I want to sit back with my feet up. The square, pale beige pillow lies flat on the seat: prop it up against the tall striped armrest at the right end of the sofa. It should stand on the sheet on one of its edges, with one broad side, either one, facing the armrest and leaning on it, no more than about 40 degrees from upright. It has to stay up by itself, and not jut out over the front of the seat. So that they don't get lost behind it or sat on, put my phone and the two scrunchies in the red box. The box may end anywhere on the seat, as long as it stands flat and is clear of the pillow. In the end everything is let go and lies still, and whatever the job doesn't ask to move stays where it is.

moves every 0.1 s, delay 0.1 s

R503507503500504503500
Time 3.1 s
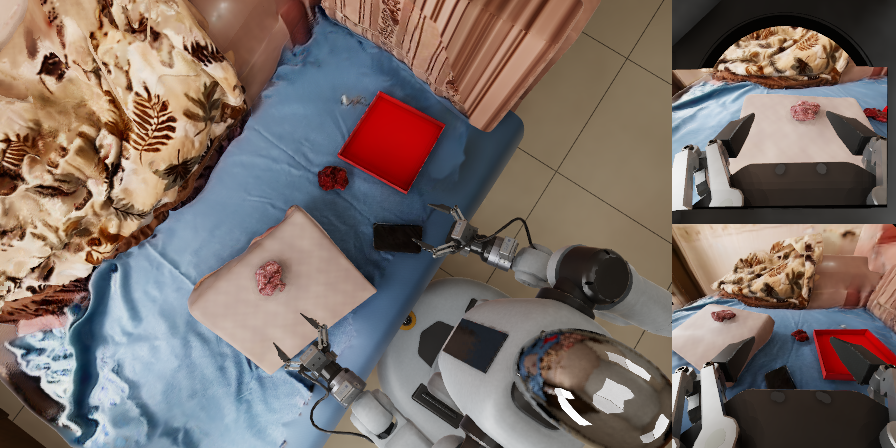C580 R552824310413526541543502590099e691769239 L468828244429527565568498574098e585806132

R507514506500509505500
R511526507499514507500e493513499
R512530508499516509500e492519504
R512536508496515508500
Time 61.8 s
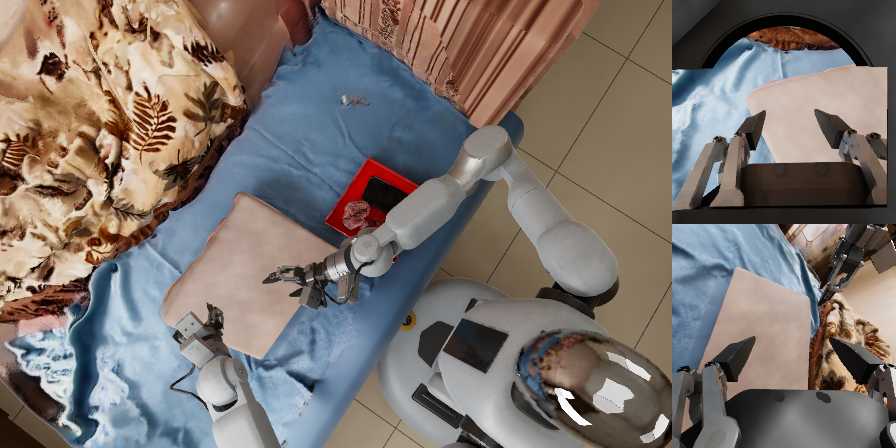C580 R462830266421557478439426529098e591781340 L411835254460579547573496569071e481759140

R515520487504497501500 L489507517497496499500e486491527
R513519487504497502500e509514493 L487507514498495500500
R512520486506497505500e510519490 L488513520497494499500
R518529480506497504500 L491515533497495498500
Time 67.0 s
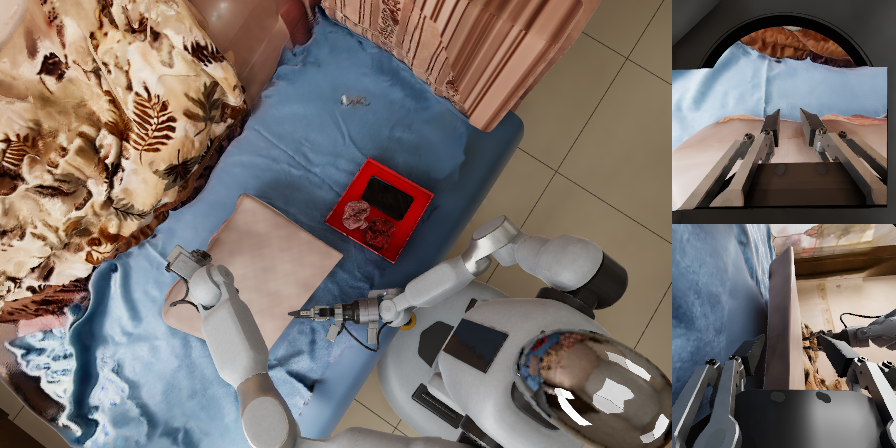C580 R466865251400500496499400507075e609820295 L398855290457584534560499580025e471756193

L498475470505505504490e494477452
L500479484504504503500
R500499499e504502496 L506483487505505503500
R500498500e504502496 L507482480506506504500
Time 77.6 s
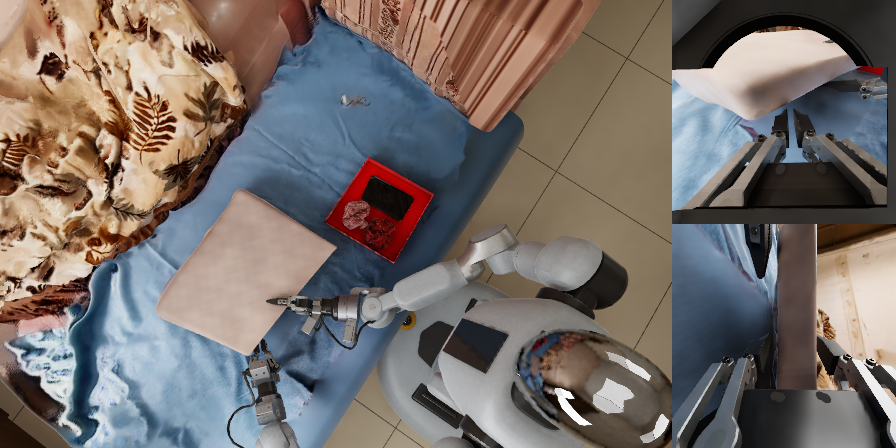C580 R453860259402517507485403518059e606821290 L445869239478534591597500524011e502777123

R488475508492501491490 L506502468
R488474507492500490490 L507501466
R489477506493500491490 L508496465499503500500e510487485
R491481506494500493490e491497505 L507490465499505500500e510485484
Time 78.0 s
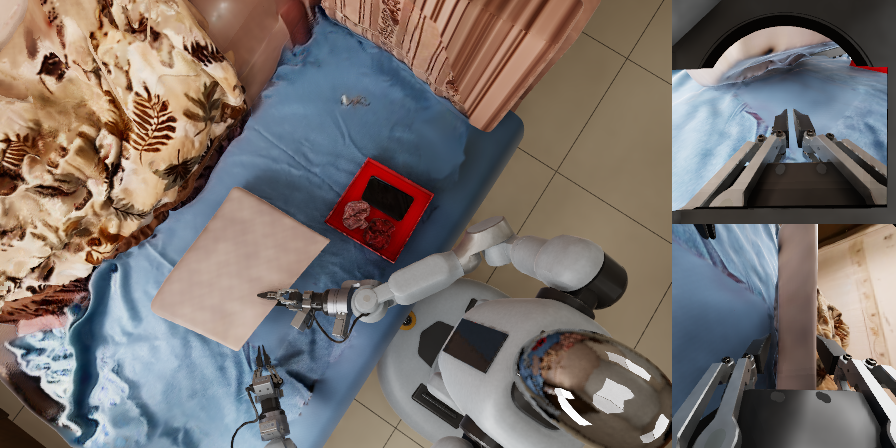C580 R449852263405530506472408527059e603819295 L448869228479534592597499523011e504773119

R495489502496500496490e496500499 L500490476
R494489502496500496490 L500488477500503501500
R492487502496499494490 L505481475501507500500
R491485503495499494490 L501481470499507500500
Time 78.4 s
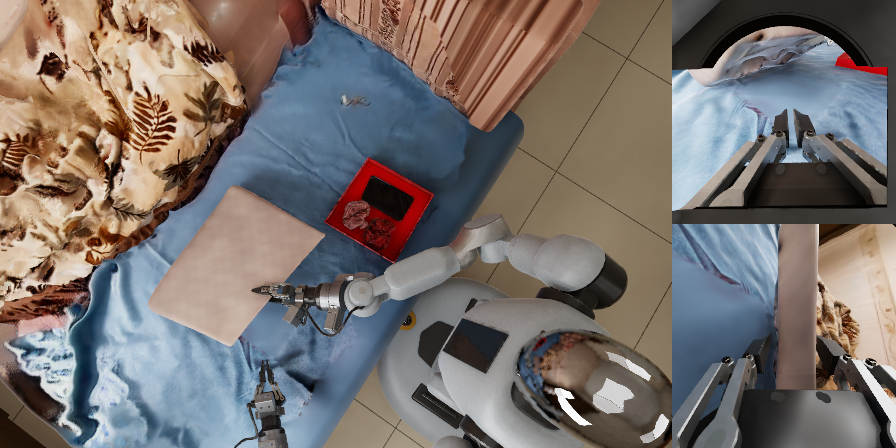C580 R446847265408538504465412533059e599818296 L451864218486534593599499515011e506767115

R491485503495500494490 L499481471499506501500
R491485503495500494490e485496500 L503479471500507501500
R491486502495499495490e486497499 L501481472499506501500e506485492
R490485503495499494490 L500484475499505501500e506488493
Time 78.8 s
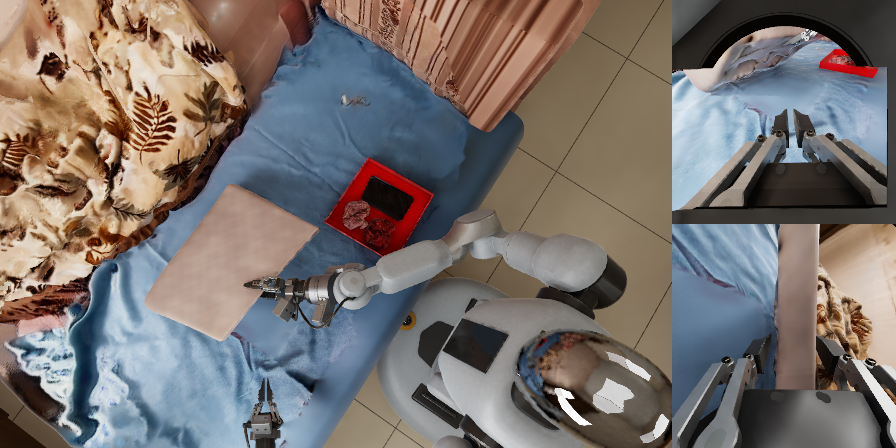C580 R443841268411546502458418539058e593816299 L453856207496534594600500505011e506759112

R488483504494499493490 L502484477499505500500
R486481505494499493490 L499491484
R486484506495500493490 L496496493
R487486505495500494490
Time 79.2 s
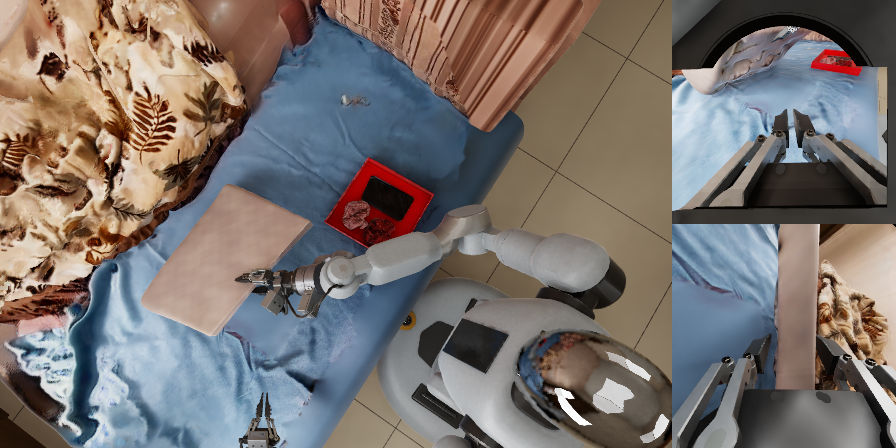C580 R438835270416555497450426545058e585812301 L453851200501535594600500499011e508755110

R491490503496500496490
R493493503497500497490
R493494502498500497490
R494494503498500497490 Le505505498
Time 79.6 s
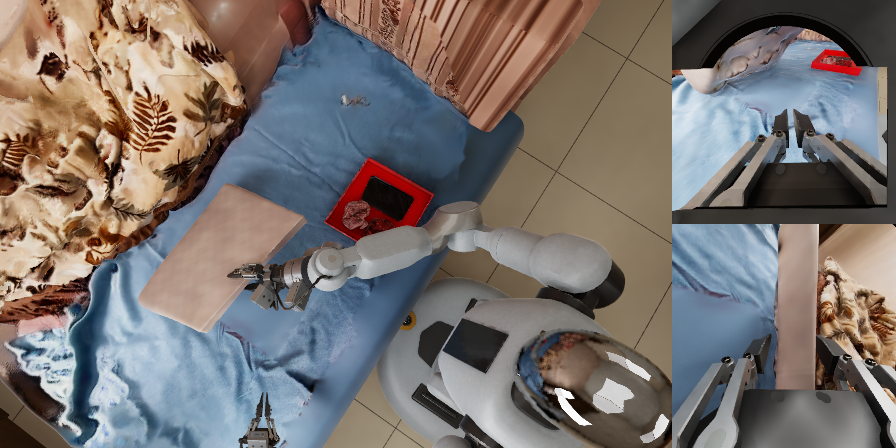C580 R435832272420559494446431548058e579809302 L453851200501535594600500499011e508755110

R495495502498500498490 Le505505498
R495495502498500498490
R494495502498500498490
R495495502498500498490
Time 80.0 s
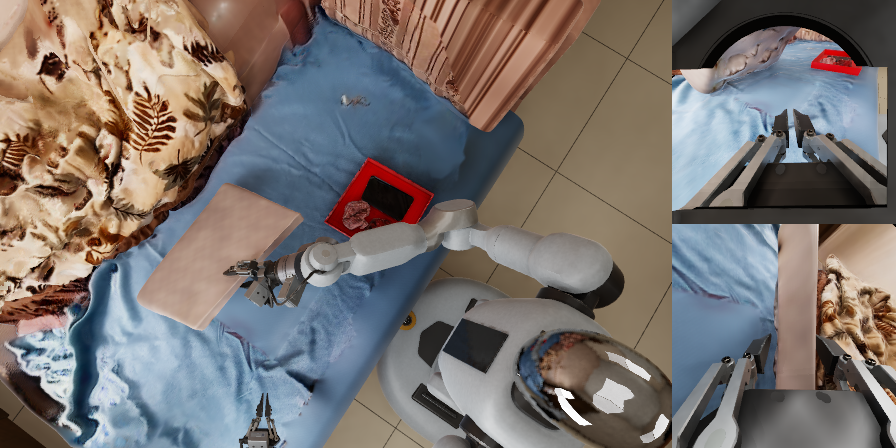C580 R433830273422562493444434550058e576807303 L454851200501535594600500499011e509756110

R497498501
hold
hold
hold
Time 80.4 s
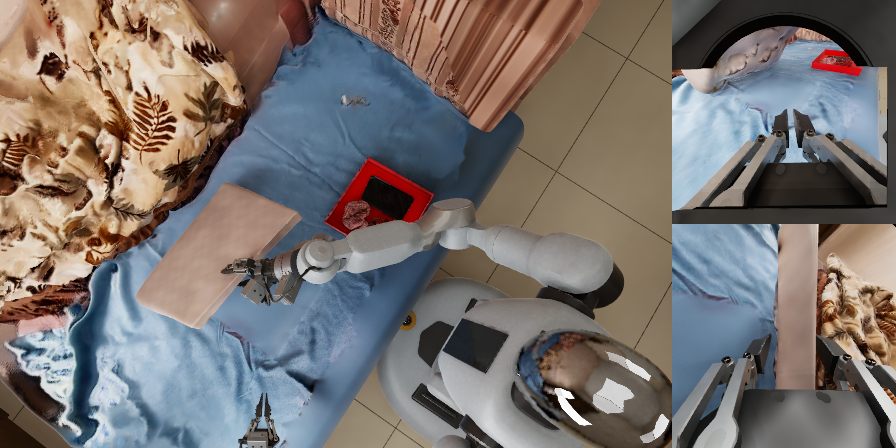C580 R432829274423563492443435551058e574805303 L453851200501535594600500499011e509756109

hold
R492494505497499495490
R483488510493499491490
R480484514492500489490
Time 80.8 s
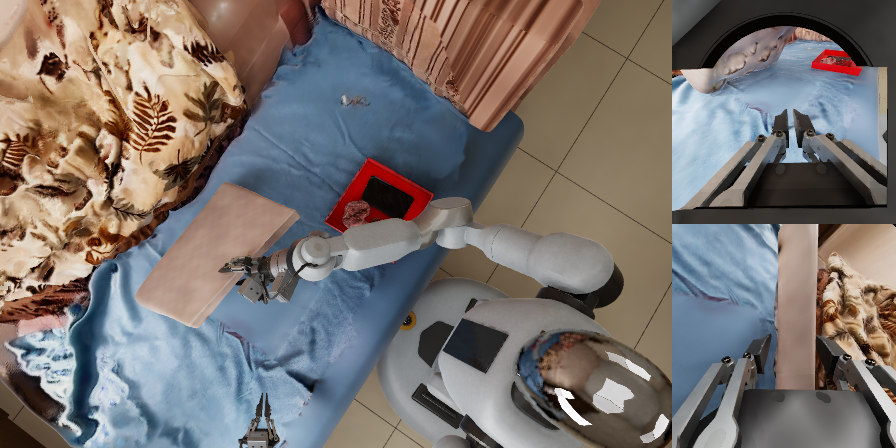C580 R430827275425566490440439552058e570802304 L453851200501535594600500499011e509756109

R481486513492501489490
R486485510491500488490
R491485507490500487490e471459512
R498482503489500486490e474454517
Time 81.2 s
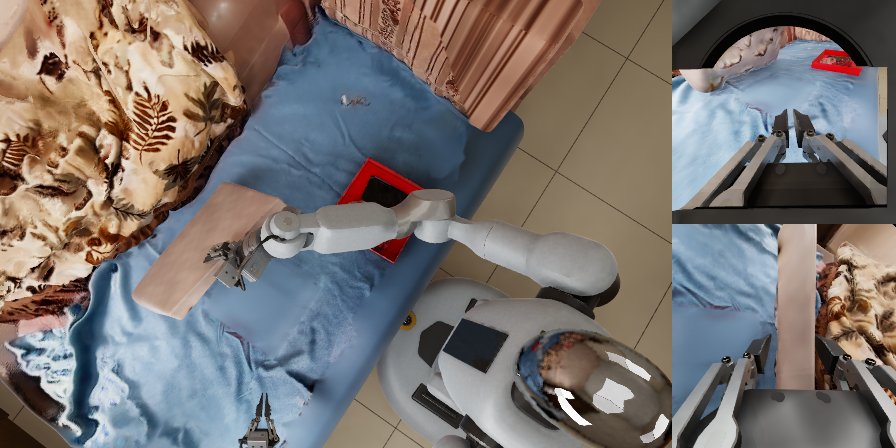C580 R423820279436574481432456559058e557789306 L453851200501535594600500499011e509756109

R503479501490500485490
R505476501491500485490
R503472502491500485490
R503473501492499487490
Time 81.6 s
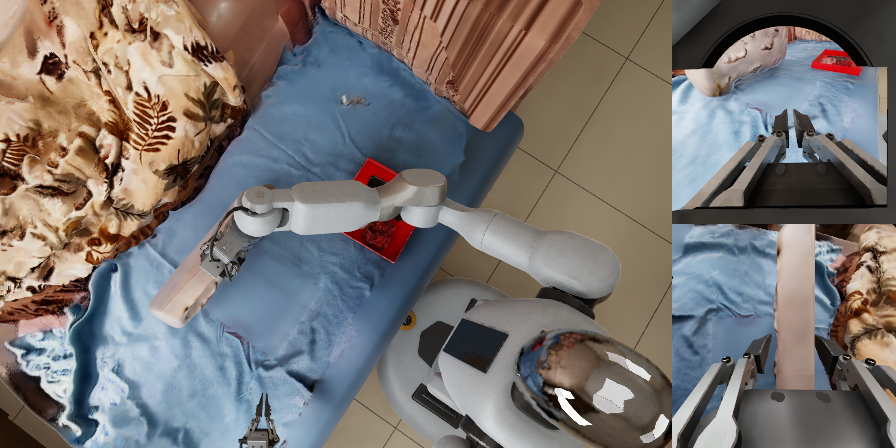C580 R425811277453582467425483563058e548770312 L453851200501535594600500499011e509756109

R503476506494500489490
R511480513497503492490
R518481520499506493490
R517486516498505496490
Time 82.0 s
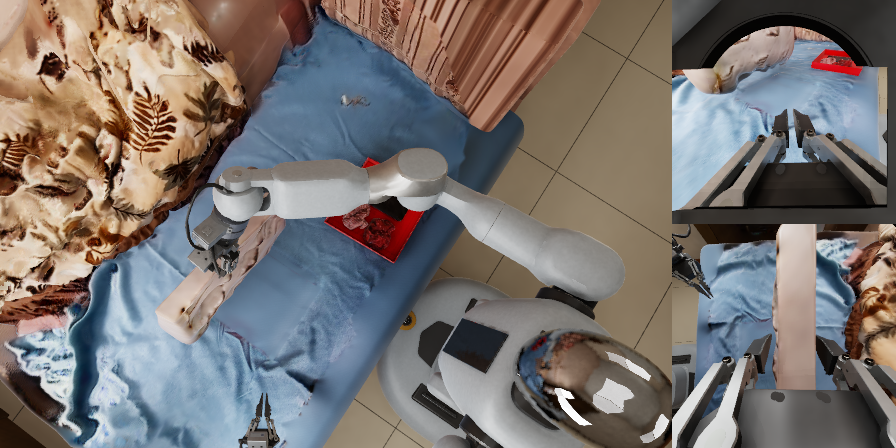C580 R428801278464584459425500566057e544747317 L453851200501535594600500499011e509756109

R514492513501503498490
R510498512503502499490
R509499508
R508497504500501500490
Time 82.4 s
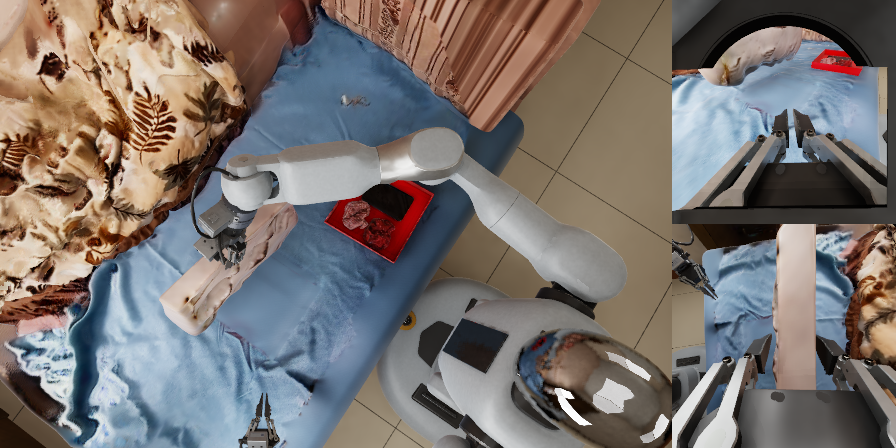C580 R432798282464585460428502569057e548735325 L453851200501535594600500499011e509756109

R507496504499502500490
R507496506
R505496505500501499490
R503497502e503488502
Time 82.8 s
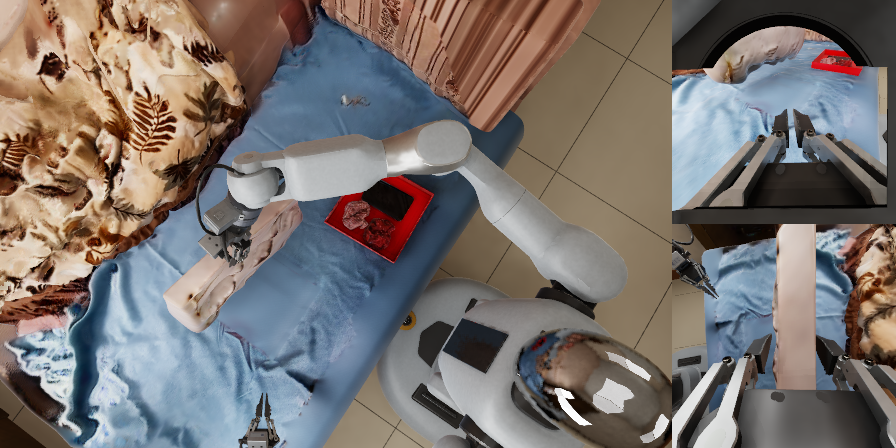C580 R435797283464585461429503571057e551730327 L453851200501535594600500499011e509756109

R501498501e502492501
R500499502
hold
hold
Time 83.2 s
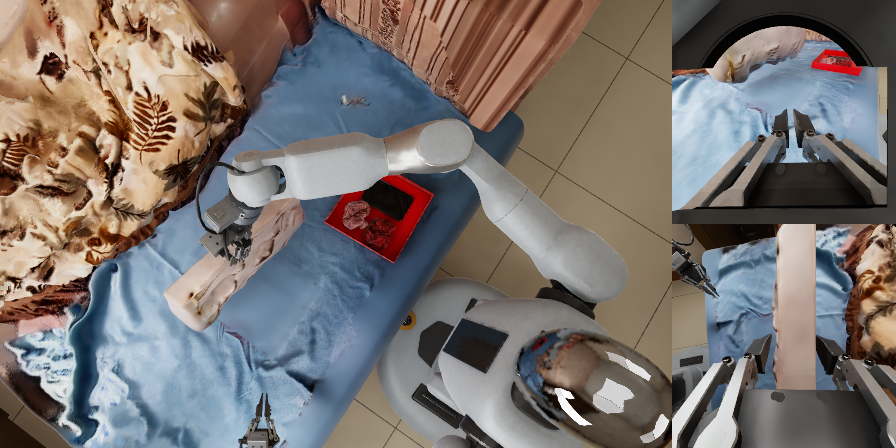C580 R435796284464585461430503571057e551728328 L453851200501535594600500499011e509756109

hold
hold
hold
hold
hold
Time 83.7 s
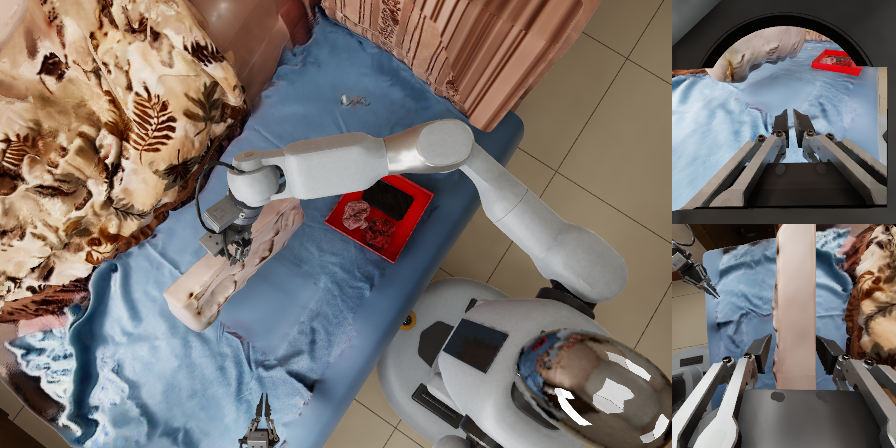C580 R435796284464585461430503571057e552727328 L453851200501535594600500499011e509756109

hold
R508496511500505500490
R516492522500509500490
R523491533502511500490
R524494534502511500490
R524495527501510499490
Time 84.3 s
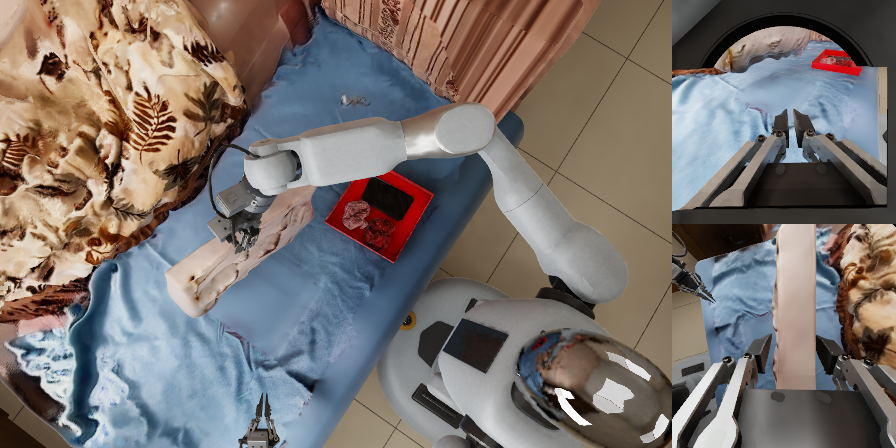C580 R440792292458584465440503580057e560717333 L453851200501535594600500499011e509756109

R523495526501510499490e525469508
R523494528501510499490e526471507
R522495529501510499490
R522497530501510499490
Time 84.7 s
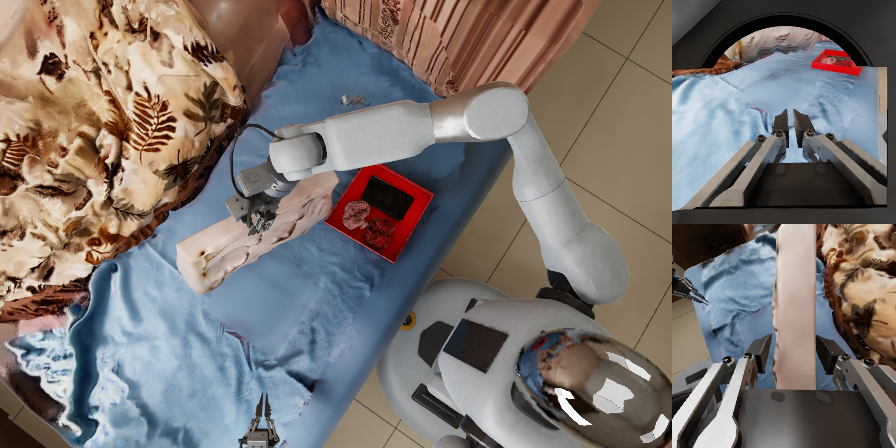C580 R449789303454584471452504588057e571706338 L453851200501535594600500499011e509756109

R523497528500510499490
R522497527500510500490
R523498529500510500490
R524500529500511499490e526486505
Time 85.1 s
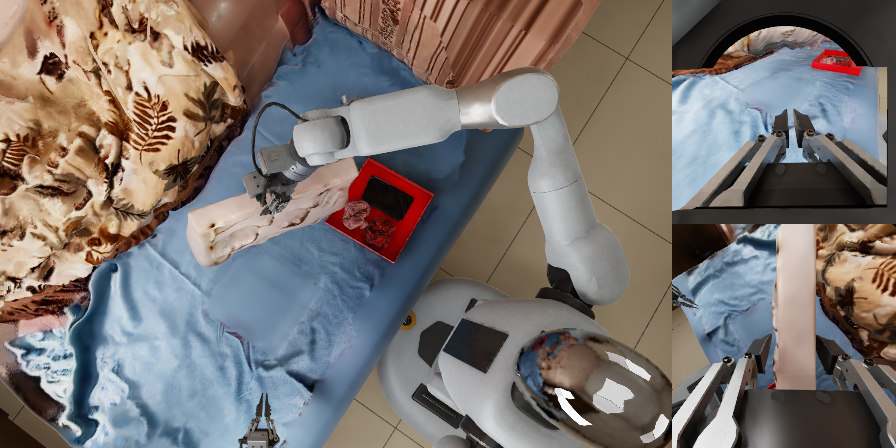C580 R457787314450584478466504594057e581702342 L453851200501535594600500499011e509756109

R522501528500510499490e523485502
R521501529501510500490
R523501531500511500490
R522501528500510500490
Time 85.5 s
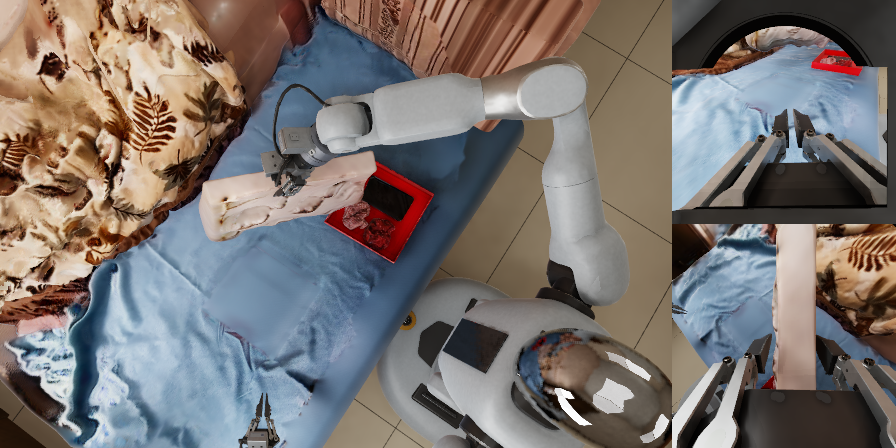C580 R465787326448584486481505598057e591697343 L453851200501535594600500499011e509756109

R522501527500509500490e520488499
R523501528500509500490e519484496
R522501530501509499490
R522502531501510499490
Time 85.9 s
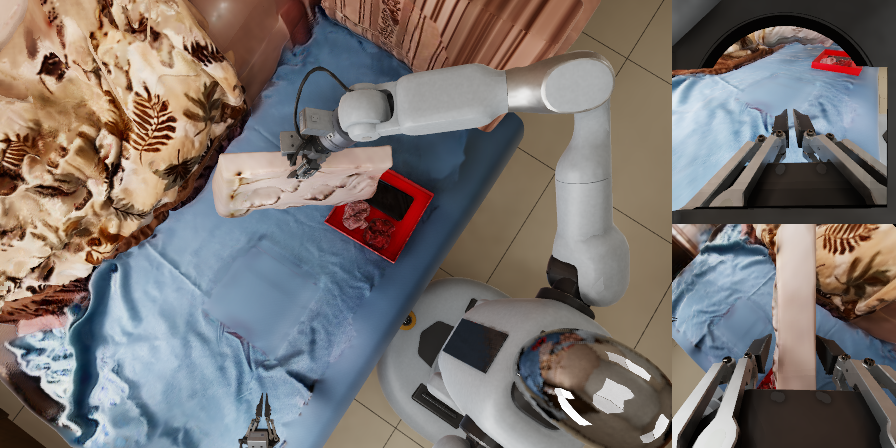C580 R474786337446584492495505600057e600694344 L453851200501535594600500499011e509756109

R522501529500510500490
R522501527500510500490e518490497
R522501528500510499490e515486494
R523501530500509499490
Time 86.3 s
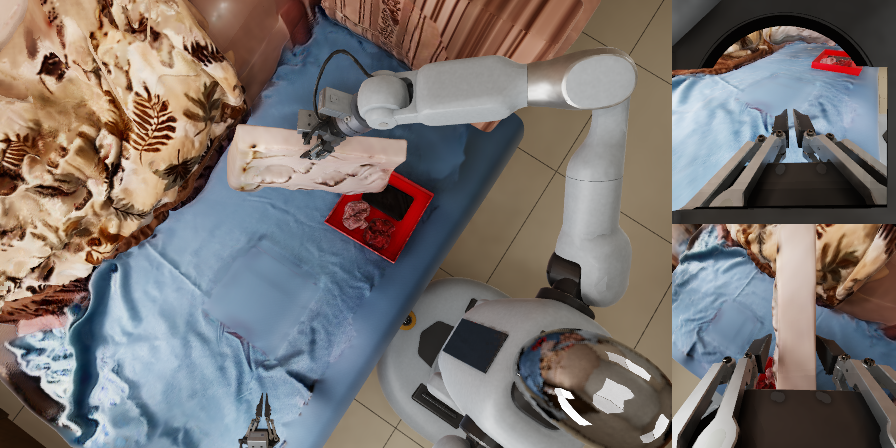C580 R482787348446584500509506599057e608693345 L453851200501535594600500499011e509756109

R521501531500509500490
R522501530500509500490e515492496
R522501528500509500490e512488493
R521500529501509499490
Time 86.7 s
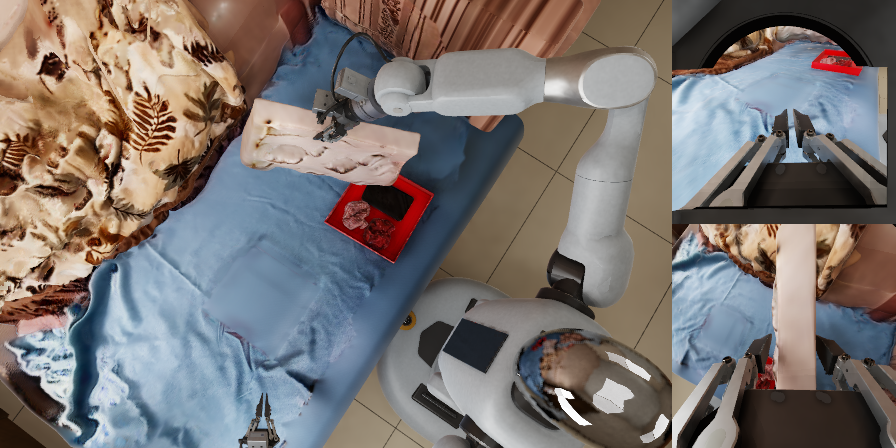C580 R490787360446584506522507597057e614690344 L453851200501535594600500499011e509756109

R522501530501509499490
R523501530500509500490
R522501529500509500490e509491493
R522501529500509499490e505487491
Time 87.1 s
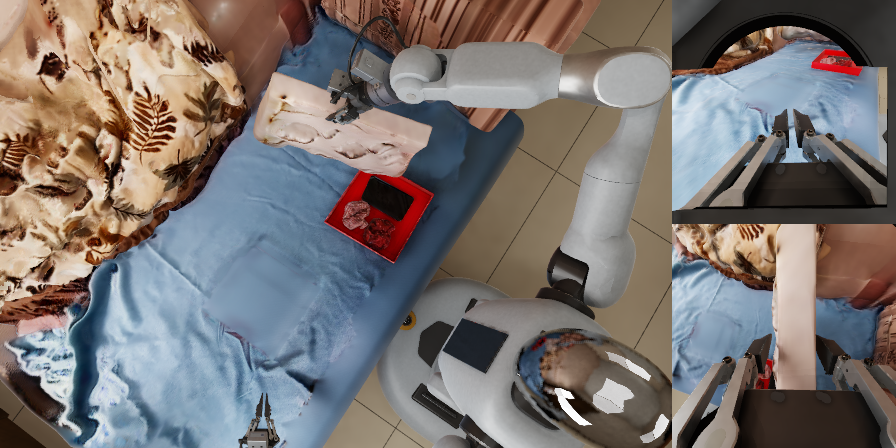C580 R499787371447584513534507594057e620689343 L453851200501535594600500499011e509756109

R522500531501509499490
R522499532501509500490
R522500531500509500490
R522501531500509500490e502491494
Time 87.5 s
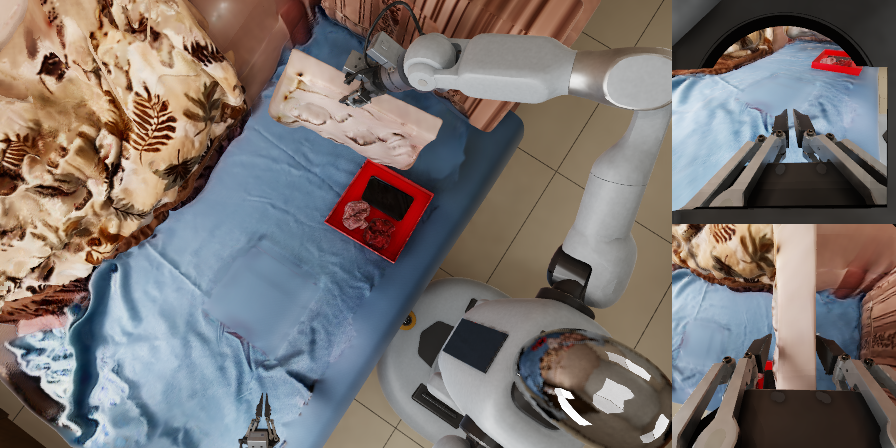C580 R507787382450584519546507589057e623686341 L453851200501535594600500499011e509756109

R522501531500509500490e498488492
R523503532501510499490
R523505533501511499490
R520505530501509500490
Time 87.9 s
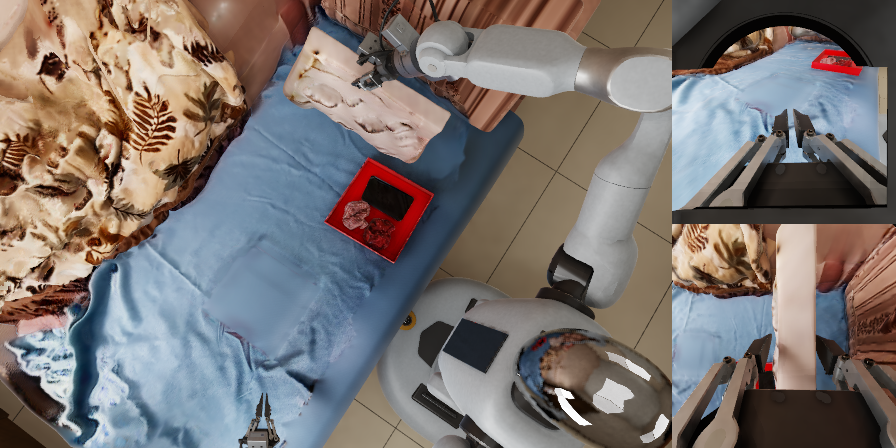C580 R515788393453585525557508582057e624684339 L453851200501535594600500499011e509756109

R515510523500506500490
R511513517500504500490e492497499
R510515513500503499490e489496498
R508511510
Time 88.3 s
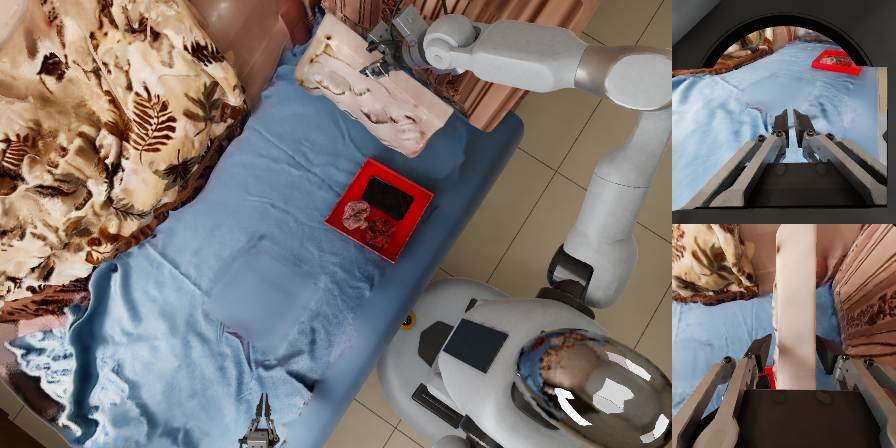C580 R520791401454584528564508577057e624685340 L453851200501535594600500499011e509756109

R505510508
R503509506
R504510505
R504509505
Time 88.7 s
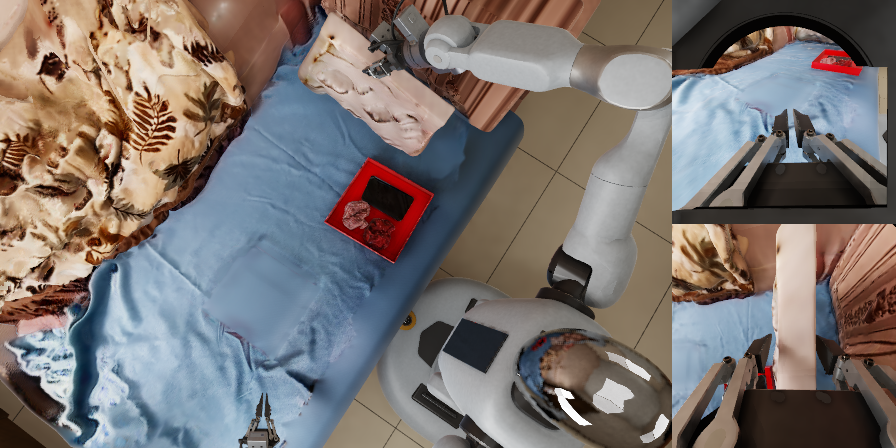C580 R522795403455585529564508576057e623686340 L453851200501535594600500499011e509756109

R503508505
R503508505
R503509505e495500501
R503506503e496499500
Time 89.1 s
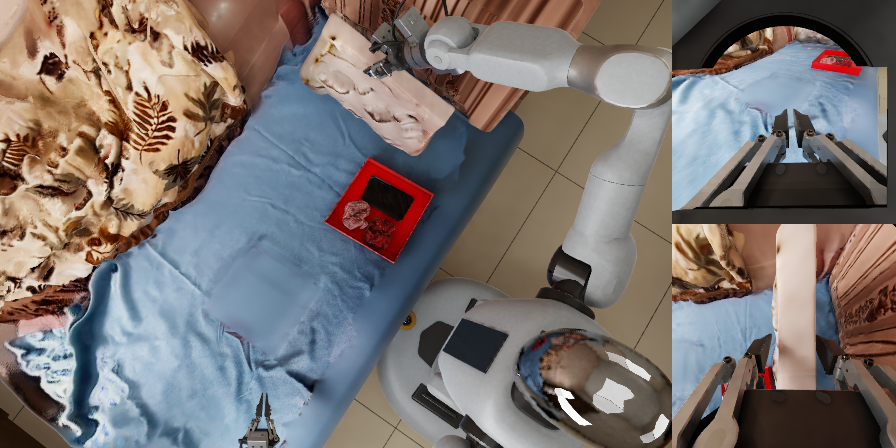C580 R523798404455585529564508576057e622687341 L453851200501535594600500499011e509756109

R502503503
R501501502
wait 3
R504508505
R507515509
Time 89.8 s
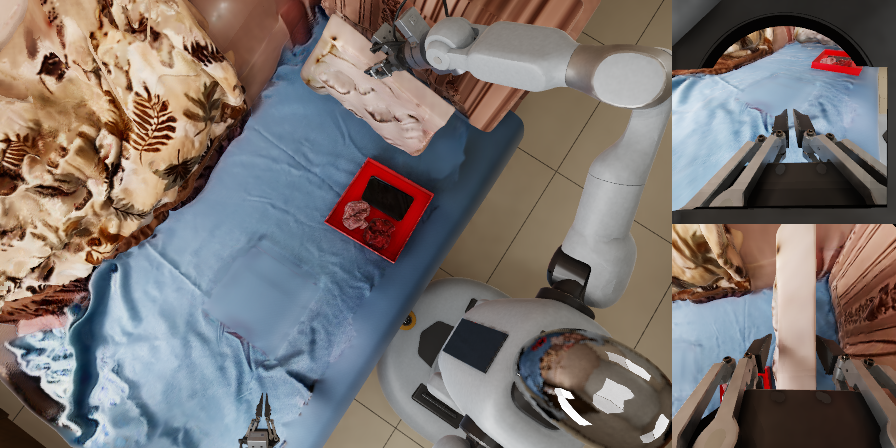C580 R523799405456585529564507576057e621687341 L453851200501535594600500499011e509756109

R509517511499501501490
R510515511498501502490
R509511511497500503490
R509509511497500503490
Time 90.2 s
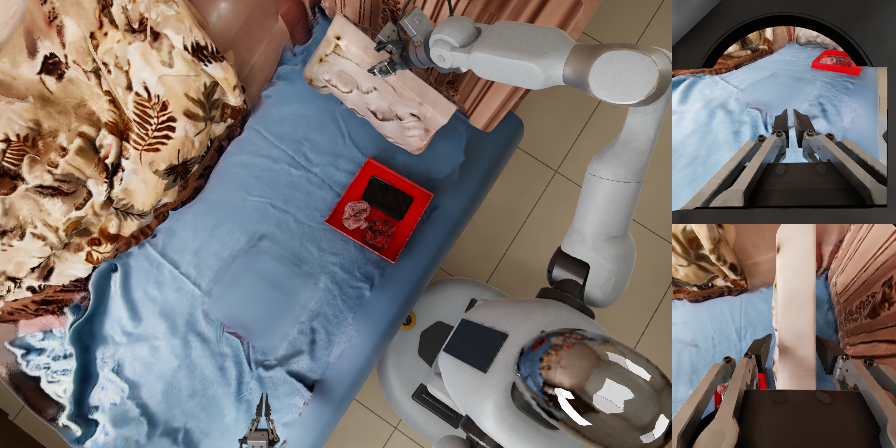C580 R526805408454584528564510576057e622691344 L453851200501535594600500499011e509756109

R509508511496501503490
R510509510496501502490
R508508506497501501532
R506506501499500499532
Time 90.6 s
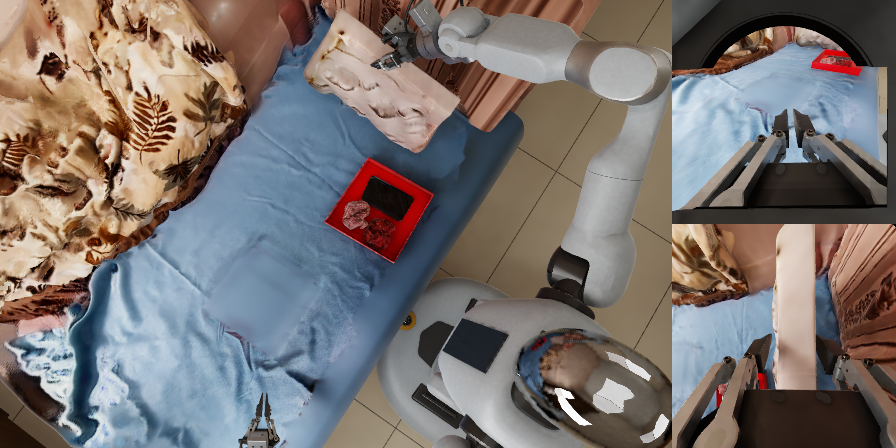C580 R528806413450583525564516575058e624694345 L453851200501535594600500499011e509756109

R504506498499500499527
R503506496499500499510
R503506496
R503506496
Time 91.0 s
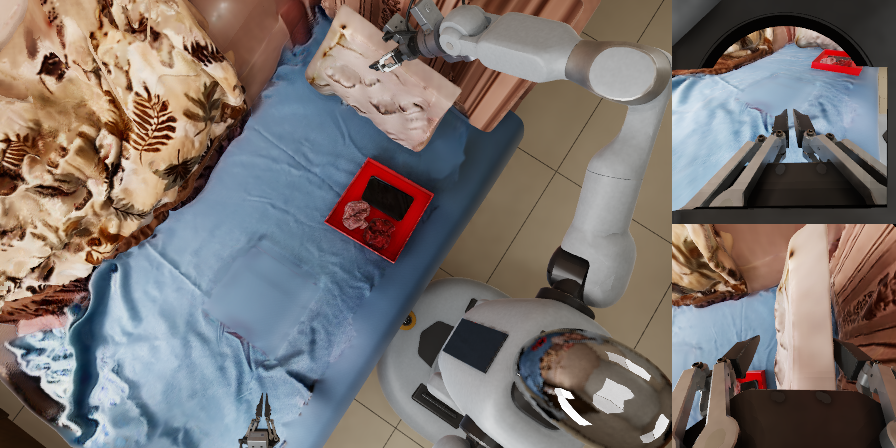C580 R528806414450583525564516575088e624695346 L453851200501535594600500499011e509756109

R503505496
R503504497
R507504504502502497500
R510504510506503494500
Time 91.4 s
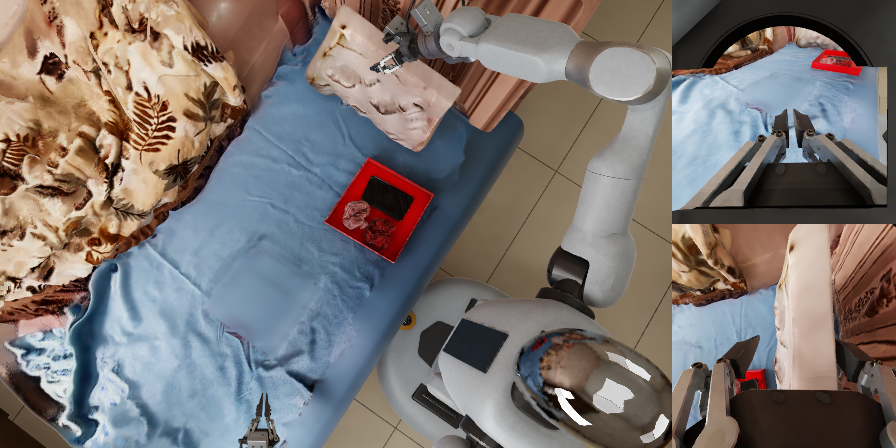C580 R530807413451583525564515575088e624695346 L453851200501535594600500499011e509756109

R512504514509504492500
R512504515509504492500e496499500
R512506514508504492500e497503502
R510506513508504493500
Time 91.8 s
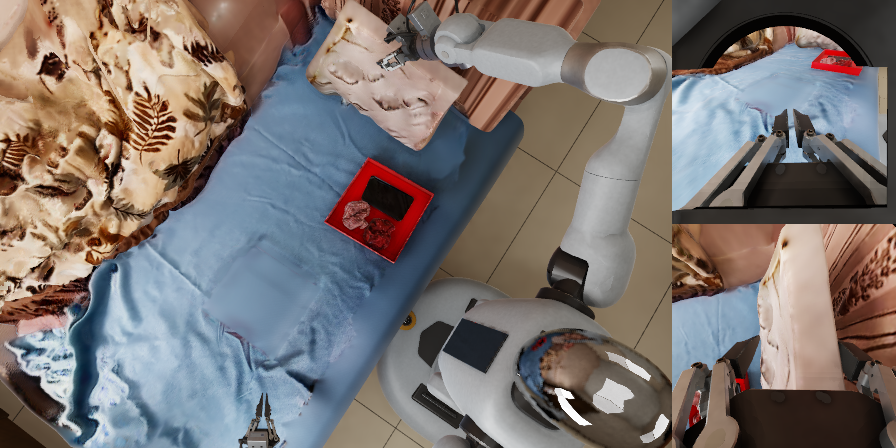C580 R535810419462585538570499572088e622694345 L453851200501535594600500499011e509756109

R509507511508503494500
R508508511507503494500
R510509511507503494500
R511508512507503493500e492506503
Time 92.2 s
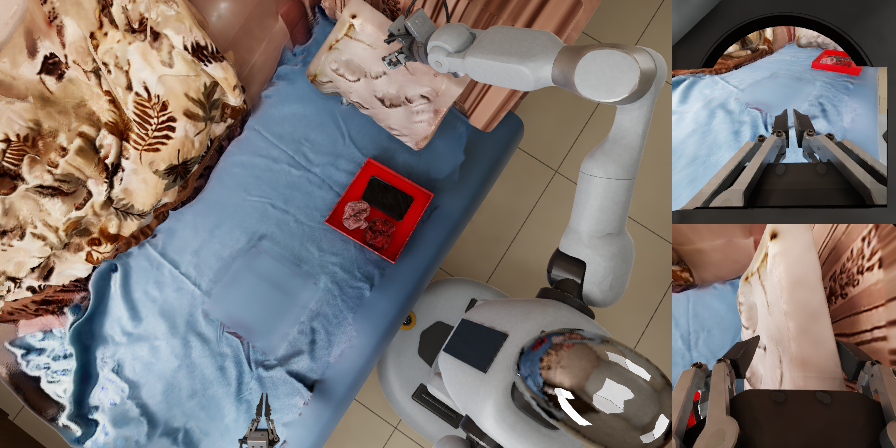C580 R539813424472583548573486567089e619694346 L453851200501535594600500499011e509756109

R512497507505502495500e503502501
R512489502503501497500
R512483499
R507479497
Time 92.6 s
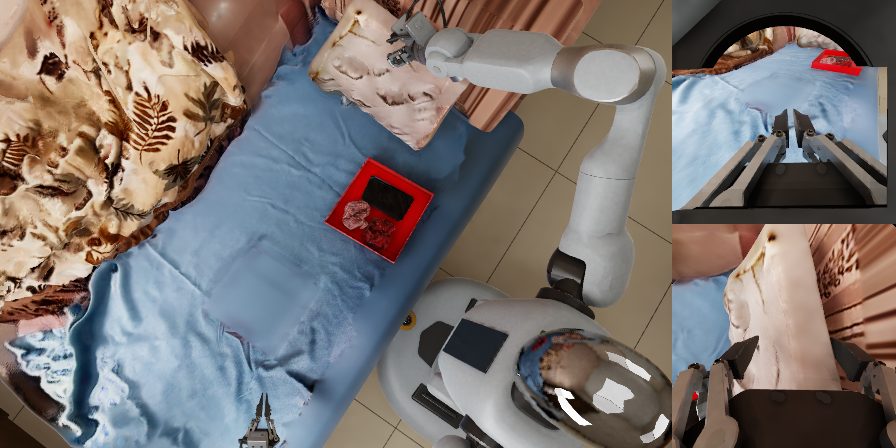C580 R544811426478581554573477564090e619694346 L453851200501535594600500499011e509756109

R506477496
R506477494e523496495
R503469484502500503500e533495492
R498461475503500506500
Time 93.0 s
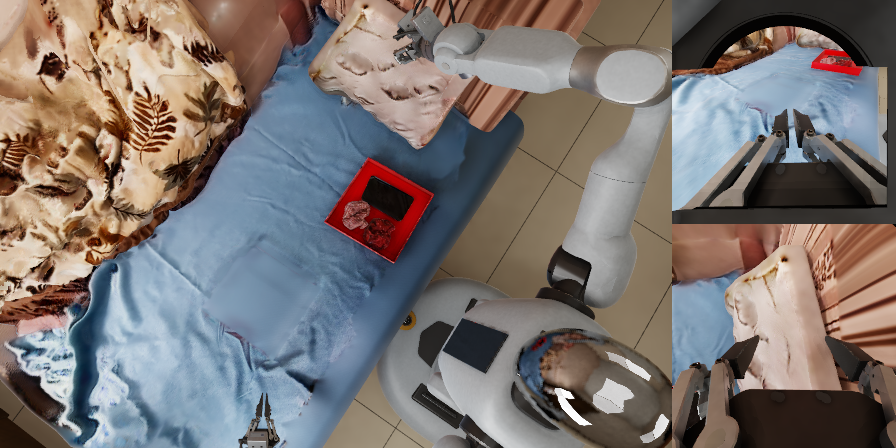C580 R547802424479581554573477564089e627690343 L453851200501535594600500499011e509756109

R495456466504499507500
R497456464504500507500
R497463467503500506500e536499487
R497469473503499505500e531505491
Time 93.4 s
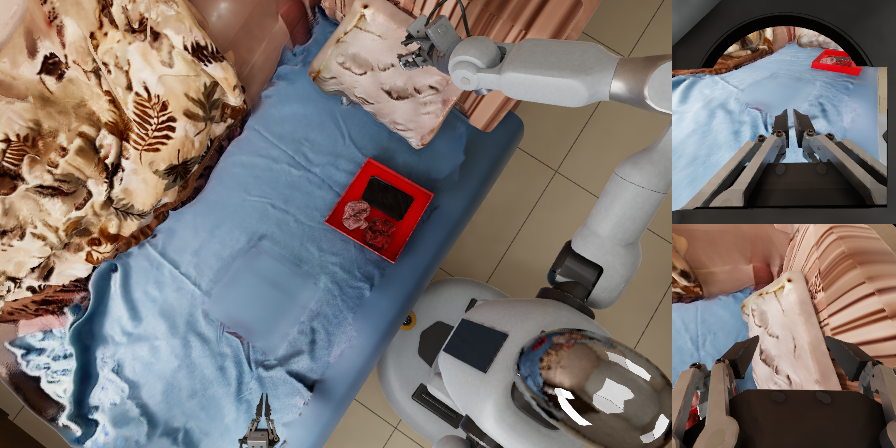C580 R546786412472576559576480562089e640686337 L453851200501535594600500499011e509756109

R497484484502499503500
R498493494
hold
R500498502
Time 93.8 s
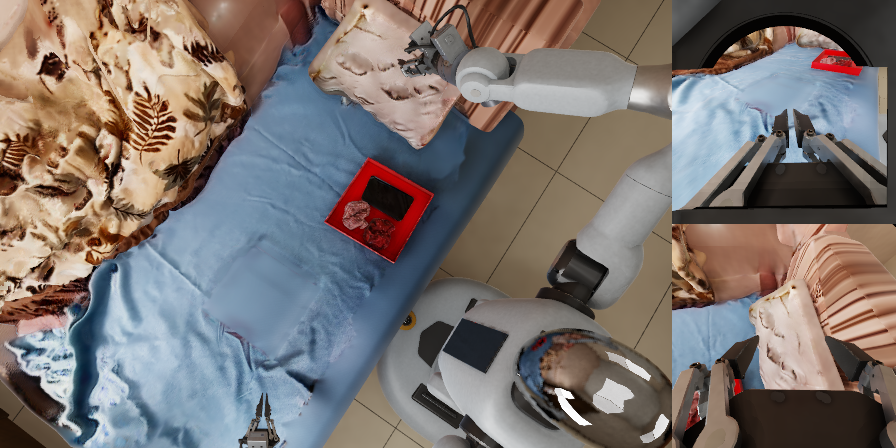C580 R545781406469574560576481563089e647687335 L453851200501535594600500499011e509756109

R500498502
R500498502
R500498501
hold
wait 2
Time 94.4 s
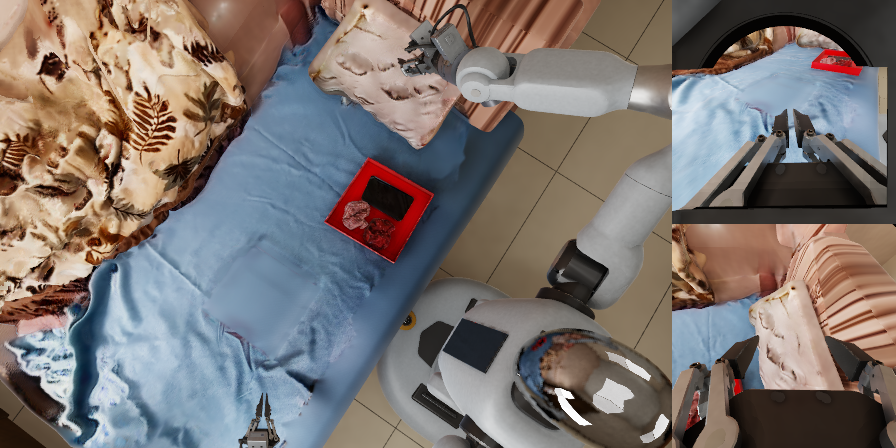C580 R545780407469574560576481562089e646687335 L453851200501535594600500499010e509756109

hold
R493510506
R486521512
R483529514
R481529515
R486521511e480511513
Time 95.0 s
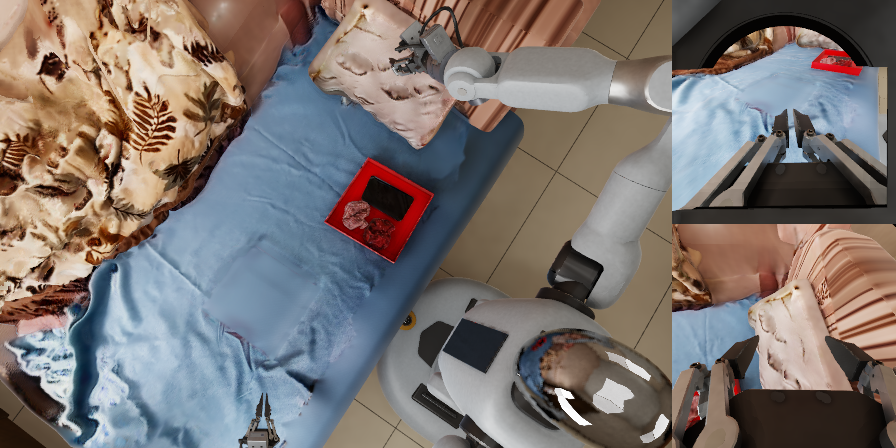C580 R540788411469574560576481562089e639690339 L453851200501535594600500499010e509756109

R486521511e480512513
R482525513
R486522510
R486521511
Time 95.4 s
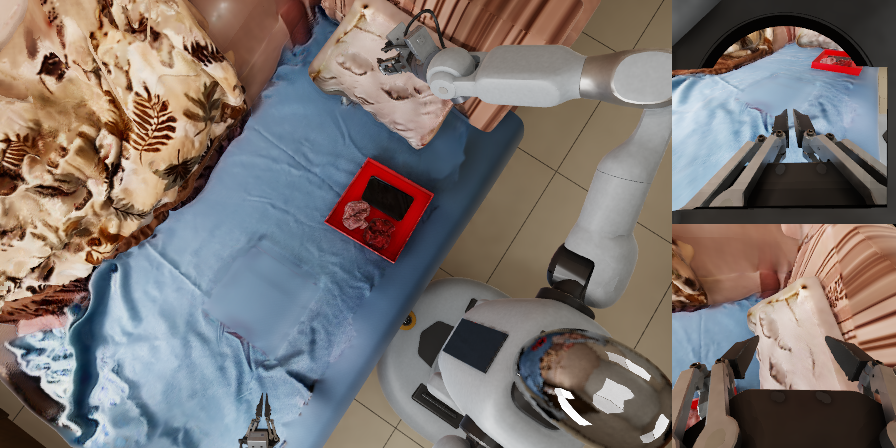C580 R534797416469574560576481562089e630694344 L453851200501535594600500499010e509756109

R482524513
R486522510
R491517509
R492516509e489513507
